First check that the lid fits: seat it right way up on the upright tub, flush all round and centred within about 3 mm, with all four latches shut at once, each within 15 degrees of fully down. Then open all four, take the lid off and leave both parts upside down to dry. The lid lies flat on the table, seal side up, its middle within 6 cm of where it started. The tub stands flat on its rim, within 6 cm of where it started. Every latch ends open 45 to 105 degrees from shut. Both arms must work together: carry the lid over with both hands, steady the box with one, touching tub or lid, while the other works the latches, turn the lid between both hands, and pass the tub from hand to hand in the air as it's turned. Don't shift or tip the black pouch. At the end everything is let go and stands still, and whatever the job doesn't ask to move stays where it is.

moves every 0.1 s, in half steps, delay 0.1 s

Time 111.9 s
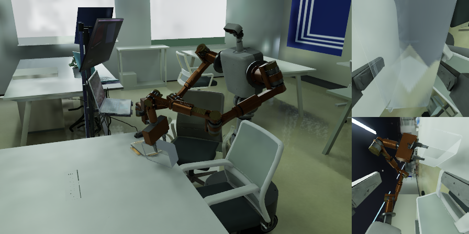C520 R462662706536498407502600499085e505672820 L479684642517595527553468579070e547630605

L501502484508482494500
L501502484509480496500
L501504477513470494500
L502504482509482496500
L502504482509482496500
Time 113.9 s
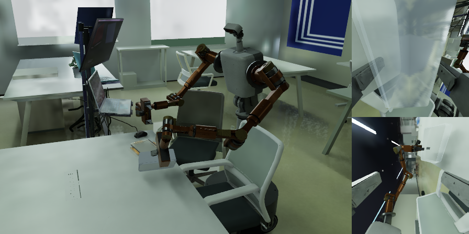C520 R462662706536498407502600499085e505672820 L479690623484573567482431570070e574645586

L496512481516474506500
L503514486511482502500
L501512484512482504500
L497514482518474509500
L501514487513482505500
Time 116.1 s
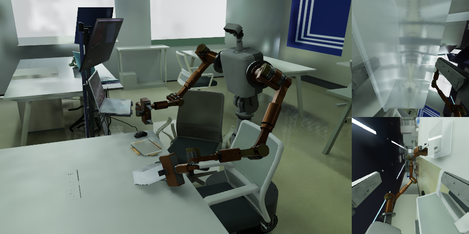C520 R462662706536498407502600499085e505672820 L478704612443545568470411534084e599663589

L505526494
L507526493
L505516497
L509506489
L516500481
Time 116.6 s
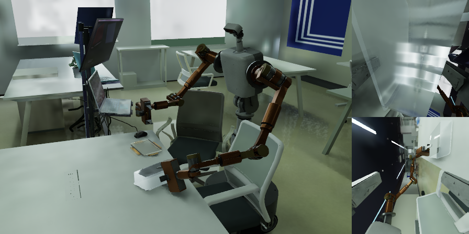C520 R462662706536498407502600499085e505672820 L480710611443545568470411534084e600664589

L518500477
L518502477
L518500477
L518500477
L515500480
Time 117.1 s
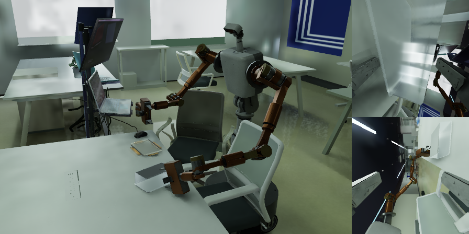C520 R462662706536498407502600499085e505672820 L484709606443545569470411534084e603663587

L517456479
L521410474
L515440480
L505484494
hold
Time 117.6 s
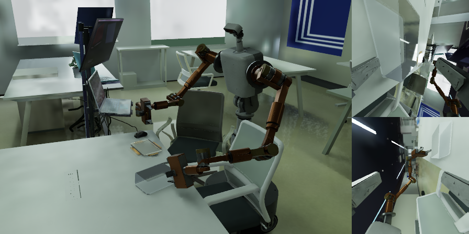C520 R462662706536498407502600499085e505672820 L488697600442545568471410534084e608659582

hold
hold
hold
hold
hold
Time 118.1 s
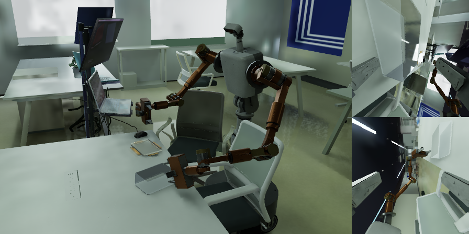C520 R462662706536498407502600499085e505672820 L488698600442545568471411534084e608659582

hold
hold
hold
hold
hold
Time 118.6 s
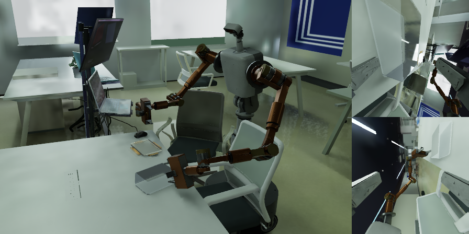C520 R462662706536498407502600499085e505672820 L488698600442545568471411534084e608659582

hold
hold
hold
hold
hold
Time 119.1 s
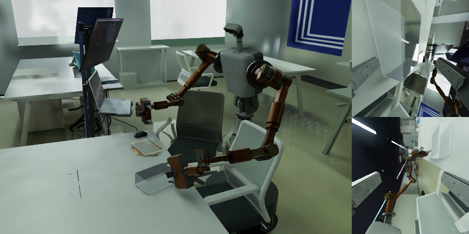C520 R462662706536498407502600499085e505672820 L488698600442545568471411534084e608659582

done
